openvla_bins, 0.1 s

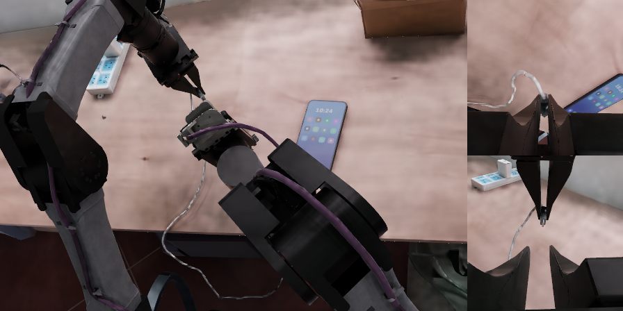R -35 -63 779, -49 -73 48, 77 -62 -16, 21. L -68 -123 822, 37 31 88, 80 -59 -14, 7. Camera 716, -37 -46 -81

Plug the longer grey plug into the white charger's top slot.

128 128 128 129 128 128 58 128 128 128 128 128 127 0
